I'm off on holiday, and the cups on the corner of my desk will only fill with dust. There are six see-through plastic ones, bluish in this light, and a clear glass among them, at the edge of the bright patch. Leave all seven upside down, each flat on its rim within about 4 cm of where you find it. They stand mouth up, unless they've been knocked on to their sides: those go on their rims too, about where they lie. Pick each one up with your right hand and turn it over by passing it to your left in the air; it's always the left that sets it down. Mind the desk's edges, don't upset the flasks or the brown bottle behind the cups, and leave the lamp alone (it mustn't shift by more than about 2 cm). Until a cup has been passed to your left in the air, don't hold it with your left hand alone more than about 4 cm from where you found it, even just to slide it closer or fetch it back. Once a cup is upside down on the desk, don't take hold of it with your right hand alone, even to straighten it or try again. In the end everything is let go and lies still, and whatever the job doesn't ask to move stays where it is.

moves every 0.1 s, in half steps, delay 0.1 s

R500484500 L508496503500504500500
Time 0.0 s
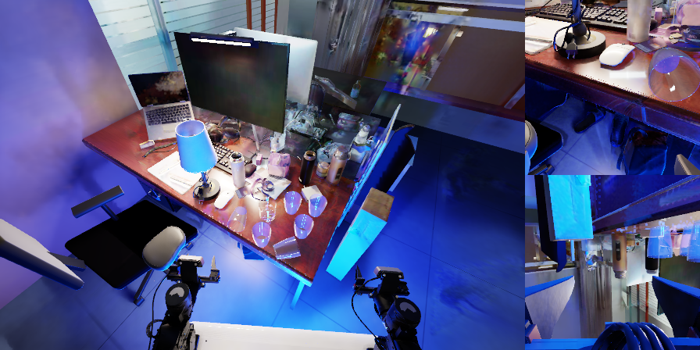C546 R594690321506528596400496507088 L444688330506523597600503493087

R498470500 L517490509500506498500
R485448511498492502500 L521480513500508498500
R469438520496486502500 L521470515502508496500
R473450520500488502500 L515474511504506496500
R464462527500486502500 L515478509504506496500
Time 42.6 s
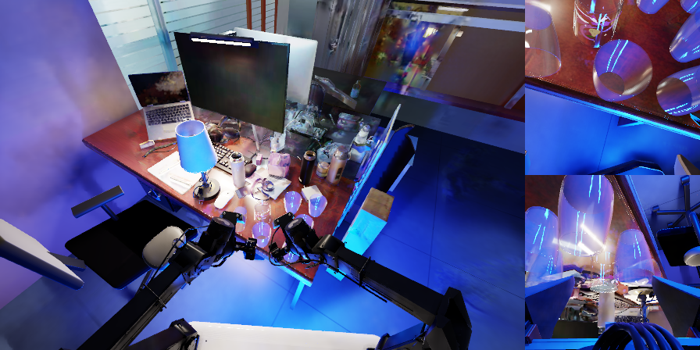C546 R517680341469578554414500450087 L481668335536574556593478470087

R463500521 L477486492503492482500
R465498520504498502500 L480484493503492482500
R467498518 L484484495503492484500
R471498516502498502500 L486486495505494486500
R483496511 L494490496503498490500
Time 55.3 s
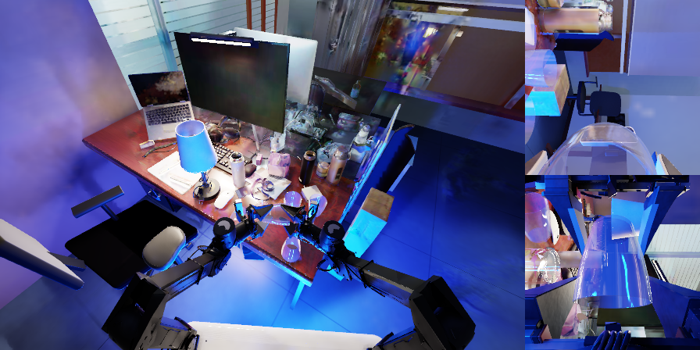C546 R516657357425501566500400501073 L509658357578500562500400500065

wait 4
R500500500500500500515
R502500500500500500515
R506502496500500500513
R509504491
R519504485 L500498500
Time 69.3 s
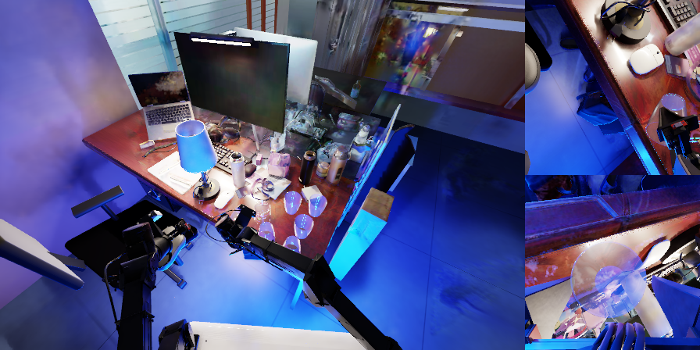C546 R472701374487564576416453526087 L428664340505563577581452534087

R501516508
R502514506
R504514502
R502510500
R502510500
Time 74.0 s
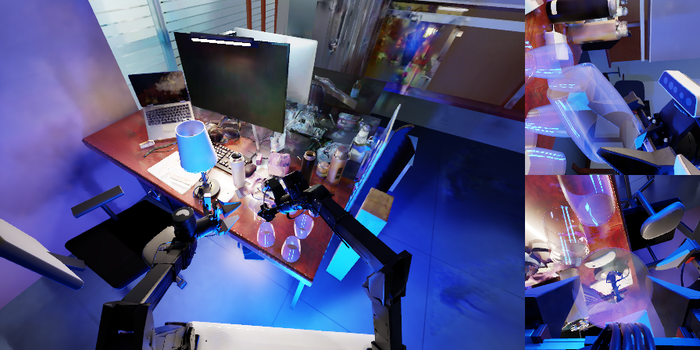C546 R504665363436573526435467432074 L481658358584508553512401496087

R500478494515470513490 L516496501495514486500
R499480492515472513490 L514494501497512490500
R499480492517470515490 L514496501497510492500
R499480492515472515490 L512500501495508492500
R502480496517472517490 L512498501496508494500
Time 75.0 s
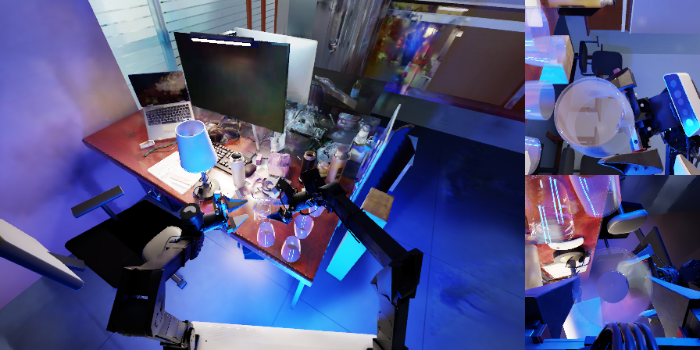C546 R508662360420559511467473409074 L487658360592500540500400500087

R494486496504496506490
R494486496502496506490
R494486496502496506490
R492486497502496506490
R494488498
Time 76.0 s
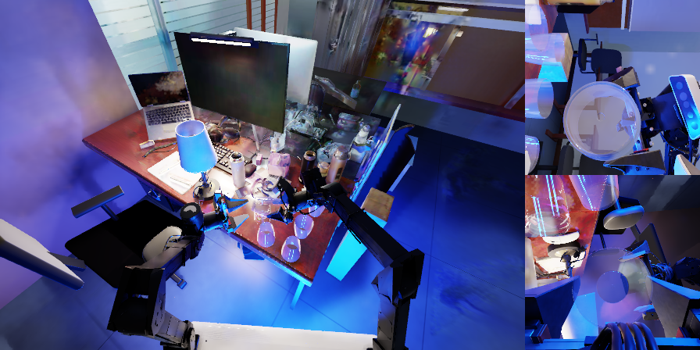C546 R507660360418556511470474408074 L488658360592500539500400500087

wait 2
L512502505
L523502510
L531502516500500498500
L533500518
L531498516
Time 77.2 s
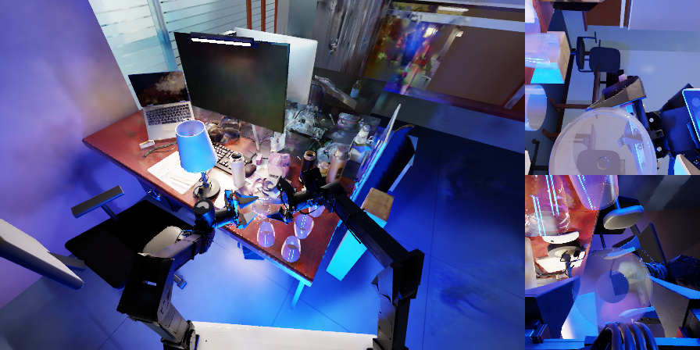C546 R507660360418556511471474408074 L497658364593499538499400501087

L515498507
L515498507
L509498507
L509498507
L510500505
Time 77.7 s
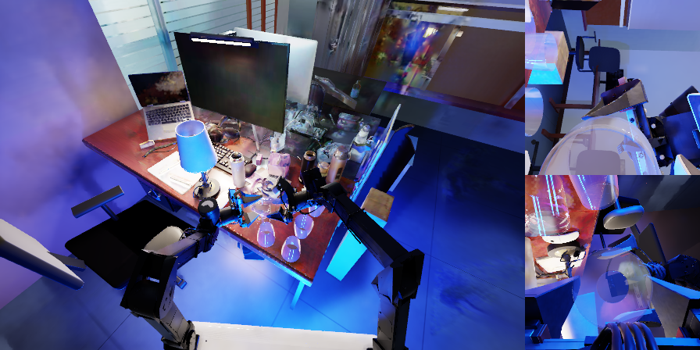C546 R507660360418556511471474408074 L500658365593499538499400501087

L508502505
L504500502
hold
hold
hold
L500500502500498500460
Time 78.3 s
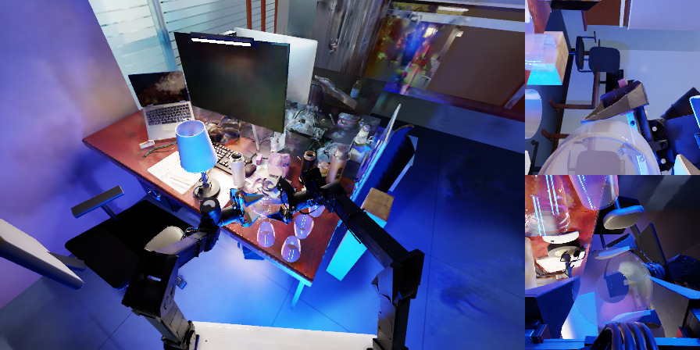C546 R507660360418556511471474408074 L501658365593499538499400501087

L500500502500498500460
L500498500500500500471
L500500500500500500481
L500500500500500500481
L500500500500500500481
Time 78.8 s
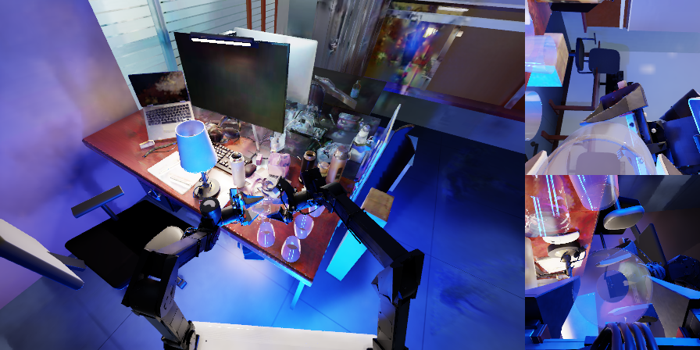C546 R507660360418557511470474408074 L501658366592499538499400501065

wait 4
R500500500500500500515
R500498500500500500515
R510494499500502500512 L498500500
R522494499 L496500500502498500490
R528494500500508498500 L484504505506490506490
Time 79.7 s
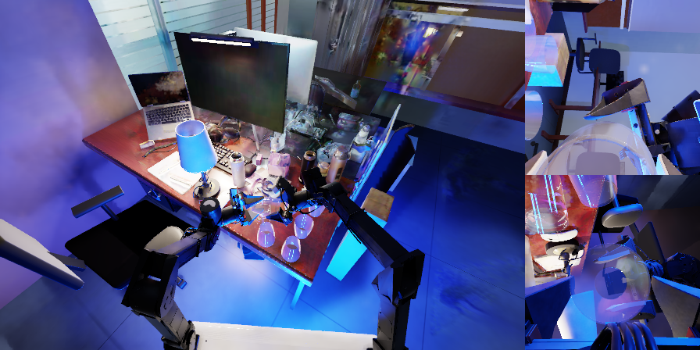C546 R507659360417555510471474408087 L501659366592500539499400502065

R534496502498508496500 L471508510509482511490
R533502508498510496500 L463508515513476519490
R533510512496512494500 L463514515514476525490
R529516514493516490500 L465518514514476529490
R529520518491520489500 L465522514514476531490
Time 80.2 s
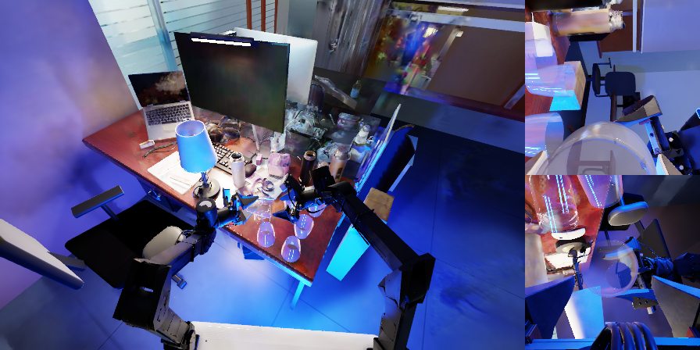C546 R513657361418555515466474410087 L495660368585507552512401495065

R527524520489524485500 L465524514512478533490
R527526520487528483500 L465524514510482535490
R528528522485534479500 L465524514511484537490
R528528522482536477500 L467520514511486539490
R526530522482538477500 L469522514511488541490
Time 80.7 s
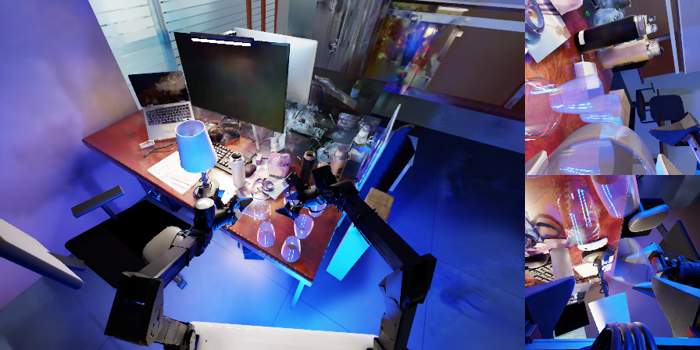C546 R518660366427564525448472419087 L487666371572524565539408491065

R525536520480540475500 L469524514509490543490
R526538522482542475500 L471526514507492544490
R526538522484544477500 L473526514507496544490
R526536522486544477500 L477528514505498546490
R526534522487544479500 L479530513503500546490
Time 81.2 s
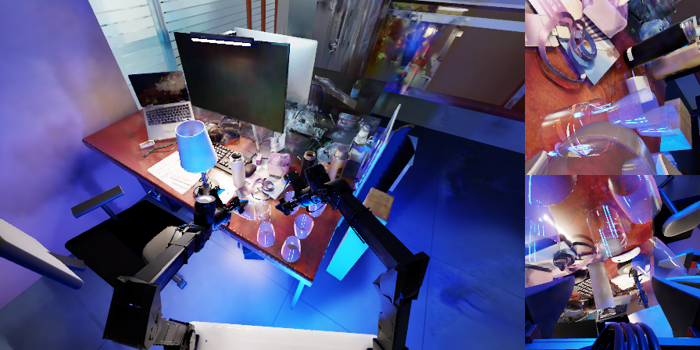C546 R521665371446576535424473441087 L480672374556542572567427490065

R525534520491542479500 L481534511501504546490
R527534520493542478500 L483534511501506546490
R525532520495542480500 L485536511501508546490
R525532520497542480500 L487536511499510546490
R525530518499540482500 L491534511497512546490
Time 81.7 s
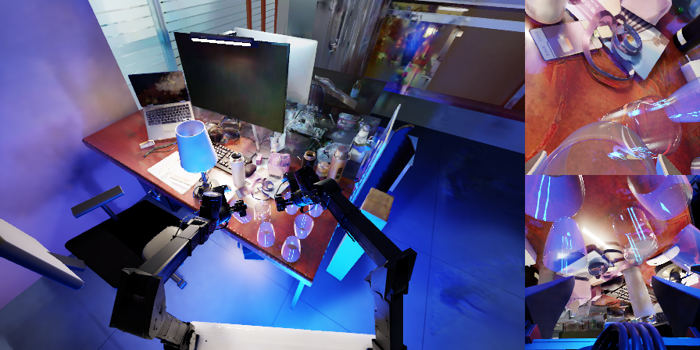C546 R524670376467583544408481467087 L476679377540559570588455487065

R527528518499540482500 L491534509497514544490
R527526518501538482500 L490534507497516544490
R527528518503538482500 L492534507497516544490
R525528518505540482500 L495532508497516540490
R525526520509542483500 L495534508494516536490
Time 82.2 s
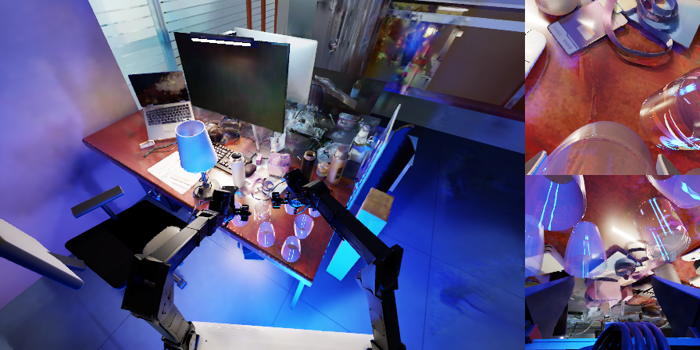C546 R526675380487585551401489492087 L474687379525572564596487477065

R527526520511542483500 L497532508496510524490
R527524520511538485500 L496528506499504512490
R523516514509526487500 L498516504
R523510514509524487500 L500514506
R521510515509524487500 L500516506
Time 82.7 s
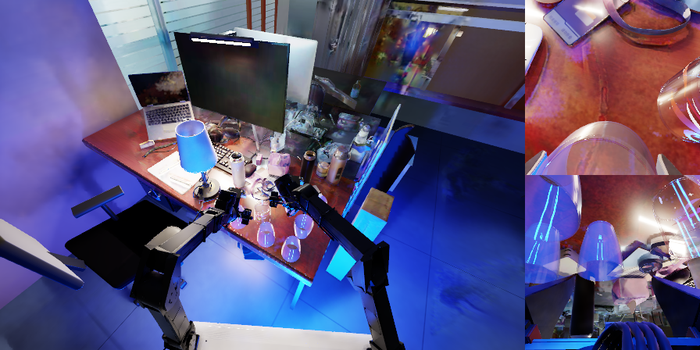C546 R528679384506582558401496516087 L474693380519576562596499471065

R521512513507520487500 L500516506
R521514509507518489500 L500514506
R523510510509518489500 L500514506
R521512511507516489500 L500516504
R519514509505514490500 L500514504
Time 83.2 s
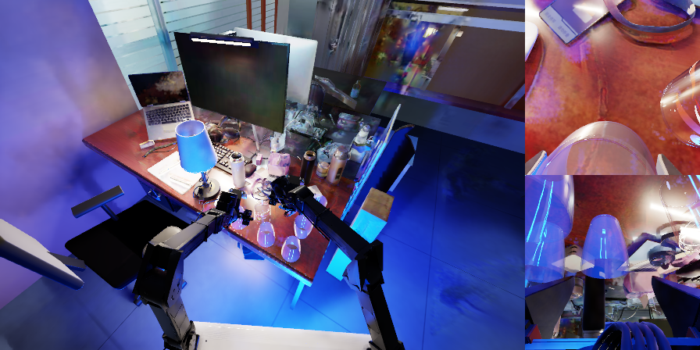C546 R529681386513579560404497526087 L474696381519577561596499471065

R518510505503510490500 L500508504
R516502505503508492500 L498506502
R514498503503506492500 L498506500
R514500503503506492500 L498506500
R516502501501506490500 L498506500
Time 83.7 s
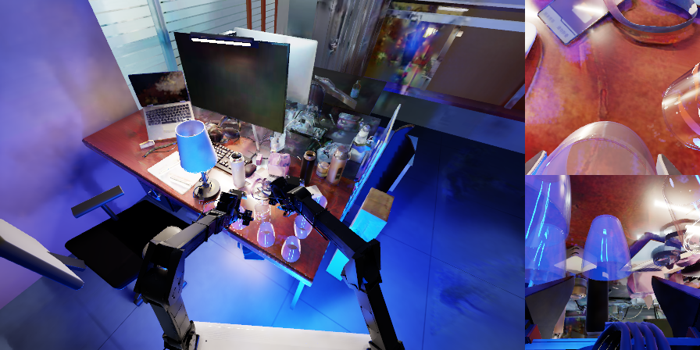C546 R529682386516578560404497529087 L474696381519576562596500471065

R516502501501506490500 L500506500
R514502499499504492500 L498506500
R508502499 L498506498
R504500500 L498506498
L498506498
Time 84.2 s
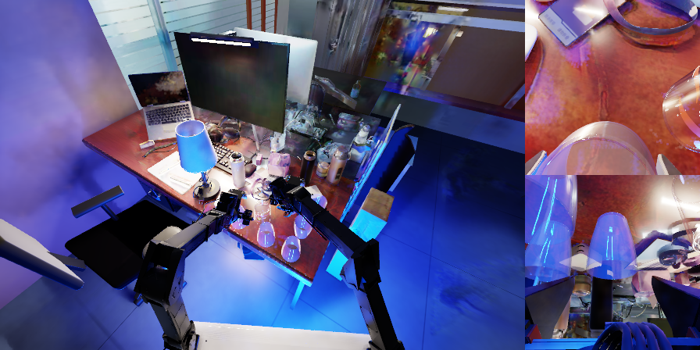C546 R531683387520577561405500531087 L474696382519576563596500471065

L498506496
L498504496
L500504496
L500504496
L500504496
L500504496
L500504498
L500504496
L500504498
L500504498
L500504498
L500504498
R502506506 L500502498498500500524
R503512510 L500502498498500500524
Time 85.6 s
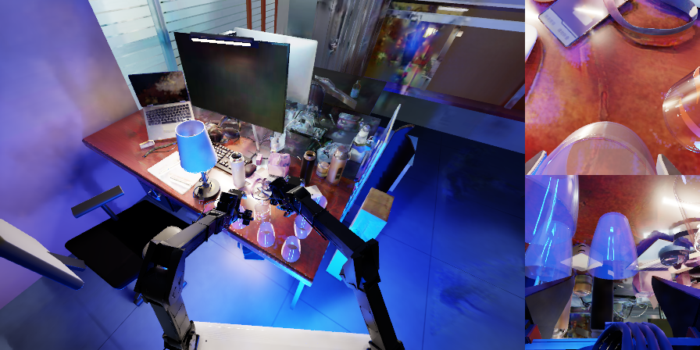C546 R531683387521577560405501531087 L474697382519576562596500471067

R505518516 L500488498500500500518
R503518518 L503458510510500497500
R503518518 L507446508510502497500
R503520518 L510440505510502497500
R503520518 L514442503510500493500
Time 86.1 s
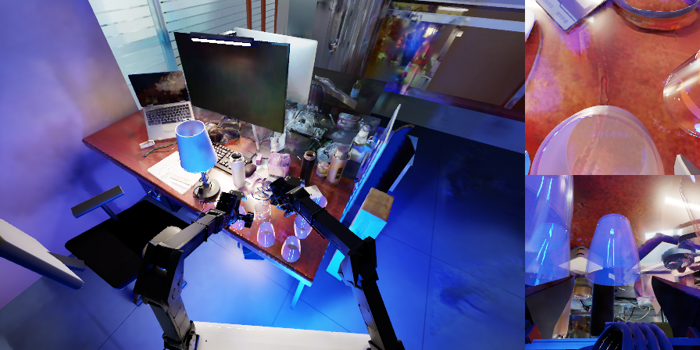C546 R533687390522577560405501532087 L473696379518579559596500471087

R501520518 L518446501509498489500
R499518516 L518450503511494483500
R501520516 L520450503513492479500
R501518518 L520452503514488471500
R501516518 L520456505516484467500
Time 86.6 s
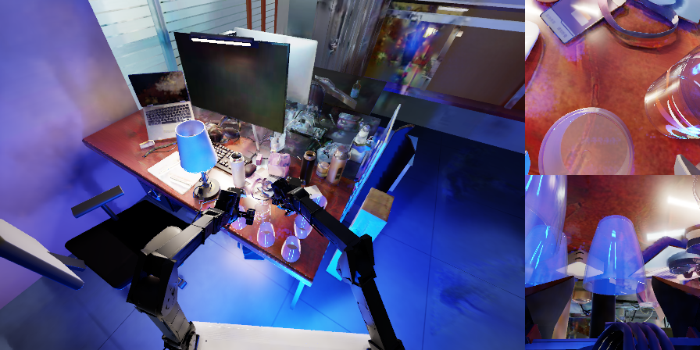C546 R534691393522577560406502533087 L476689377522576562597493475087

R499512512 L517462509512490473500
R497508510 L515462511512490475500
R497508512 L517462507514490473500
R497508510 L515464507512492477500
R499508510 L515464509512494477500
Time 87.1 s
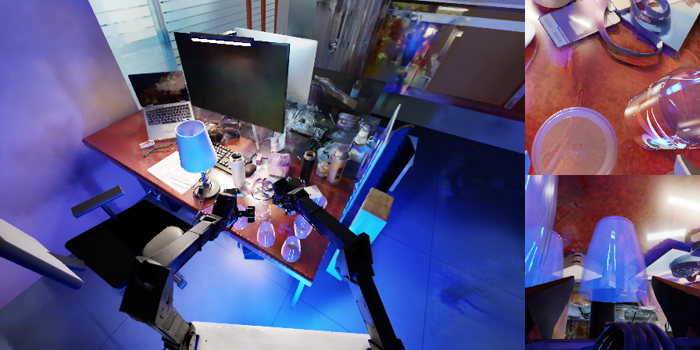C546 R535694395522577560405502533087 L478686376528569567596477484087

R499506510 L515464507512494477500
R499508510 L515462507513494481500
R497508510 L515462507511496485500
R497506508 L513468509509500489500
R496502504 L511472507510502493500
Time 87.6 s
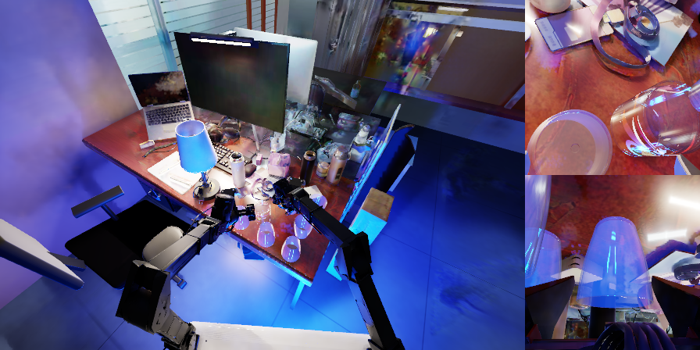C546 R535696397522577560406502533087 L479684376531564570594467489087

R496500502 L509474507510502495500
R496500502 L509474509510502495500
R496500502 L509476509510502495500
R496500502 L509476507510502495500
L504478506508500497500
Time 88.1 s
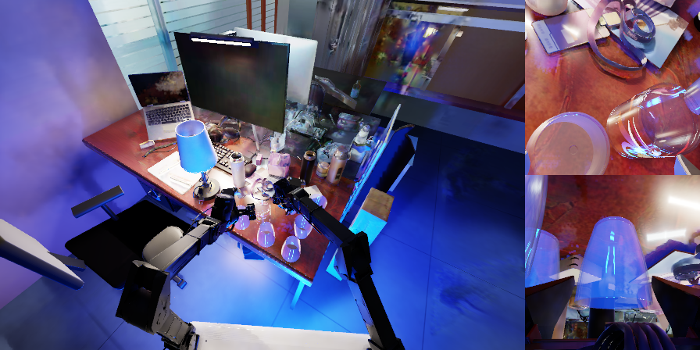C546 R535696397522577560405501532087 L480683377533563571593465488087

L502488504
L500496502
L500496502
hold
hold
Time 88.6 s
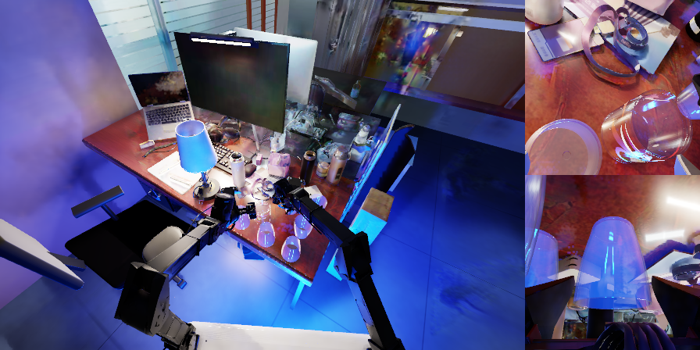C546 R535696397521577560405501532087 L480681377533561572593465487087

hold
R500500500502500500463
R500500500502500500463
R500496500502500500476
R500496500500500500478
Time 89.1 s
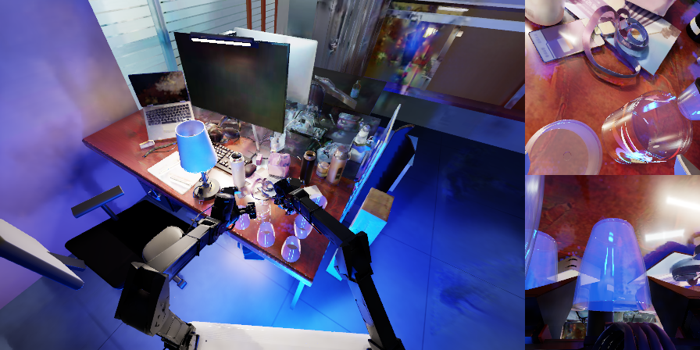C546 R535697397521577560405501532073 L480681377533561572593465487087

R500496500500500500478
R500496500500500500478
R500484500 L508494495500502498500
R500470500502500502490 L515488489500504496500
R500452496505502514490 L523484484499504492500
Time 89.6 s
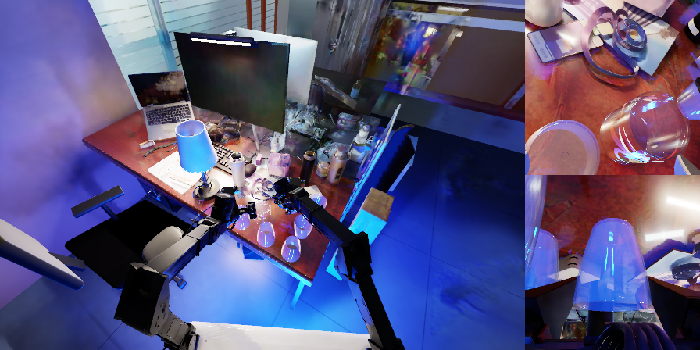C546 R535695397521577561405501532073 L481680377534560572593465486087

R499436492508504524490 L525484480499502488500
R497428488512506533490 L527486480499500482500
R495436484515508539490 L525488480499500480500
R491446481515506543490 L525488480498500476500
R489448479517504545490 L527486480500498472500
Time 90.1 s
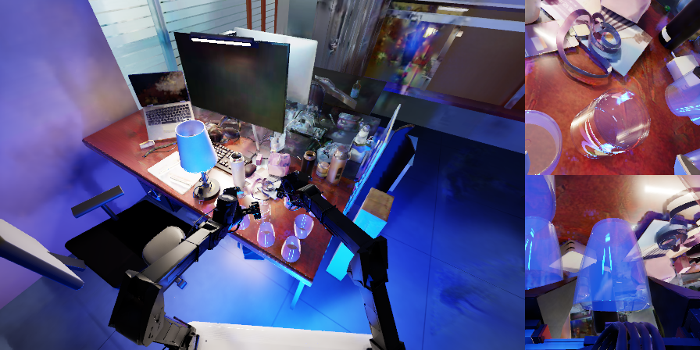C546 R535682394507575565408479533073 L487675373540555573588454486087

R486448477517504545490 L529484480500496466500
R484450475517502545490 L527482482497496462500
R484456473517500547490 L529482482497498460500
R484458471515500547490 L529482482497498460500
R484458473515498547490 L529482480497500460500
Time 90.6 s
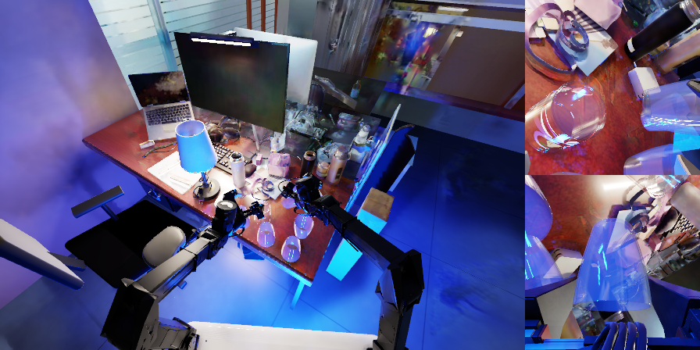C546 R533672386484567573421447531073 L493671369551543575573433489087

R486462473515498547490 L529478480495500460500
R486464473515496547490 L529478480495502458500
R484466471515494545490 L529480480495502458500
R484466473515492545490 L531480480493506458500
R484466475515492545490 L531478480493506458500
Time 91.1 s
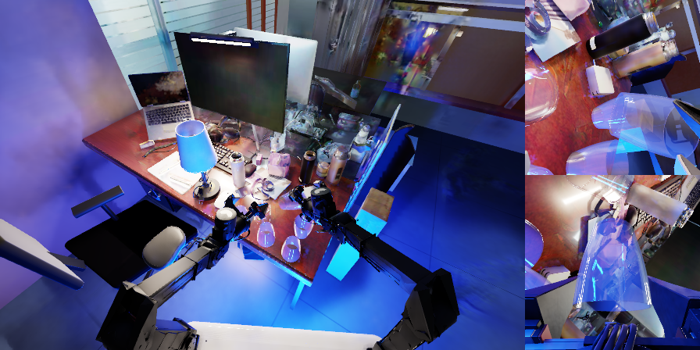C546 R532665377463551578443421524073 L499666365561527574549413492087

R484468477515490545490 L529478480491508459500
R486470477515490543490 L525482480491508460500
R489472479515488541490 L525484482491510462500
R489472481515486539490 L523490484492508466500
R489476489512490527490 L515494489493506478500
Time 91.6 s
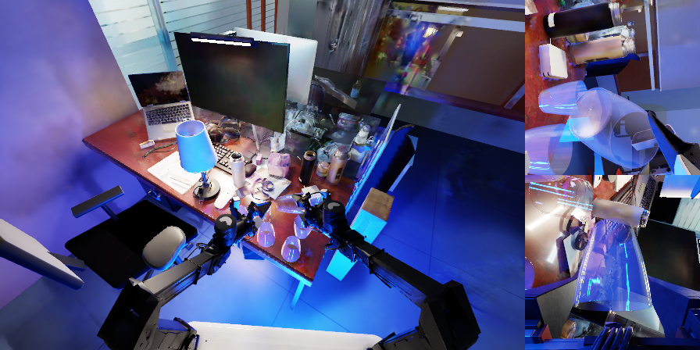C546 R530662371446530578469406514073 L505661361570510570519402495087

R491476491512490525490 L511496489495506484500
R493480488512488527490 L511498489495508484500
R491482489510488523490 L511500491495508486500
R491482491510488525490 L511500491495506488500
R493486488512486527490 L513500489495506488500
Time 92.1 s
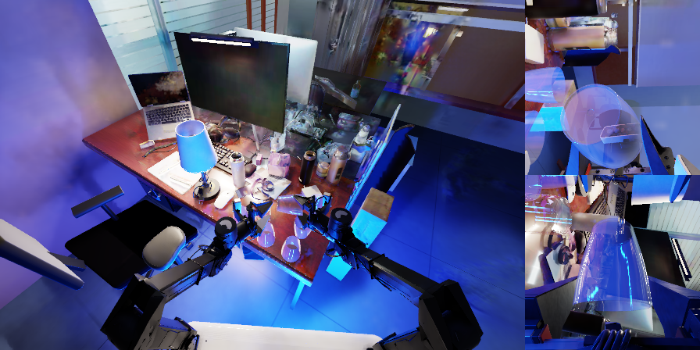C546 R529658368436512576489401506073 L508658359574502567504400498087

R493492488509486521490 L511502489495506492500
R493488488507488516490 L509504491496506494500
R493488492507492510490 L508506493498504498500
R494496496504496506490 L504506496
L502508498
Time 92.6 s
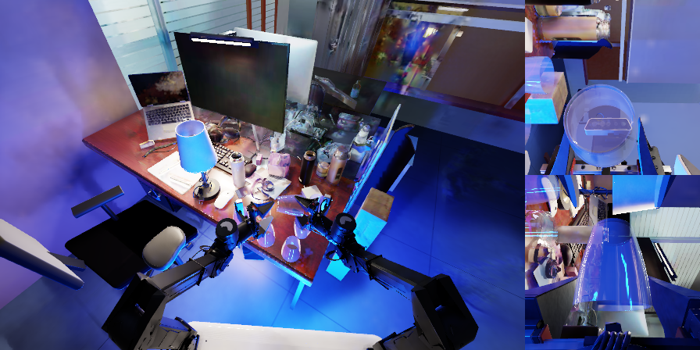C546 R529657366430502572499400501073 L510657358576499566500400500087

L502510498
L502510498
L502510498
L502508500
L502504500
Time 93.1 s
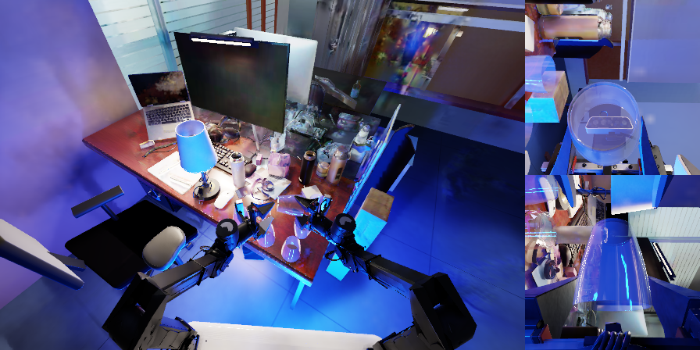C546 R529657366430500572500400500073 L510657357576500565500400500087

hold
hold
hold
L511500509
L519498517500502500500
L528496524500504500500
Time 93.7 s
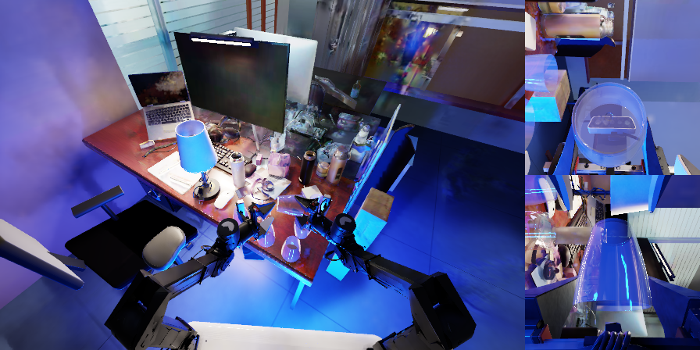C546 R529657366430500572500400500073 L511658358576501565500400501087

L530494526500506500500
L530496524
L525498520
L517500513
L511498513
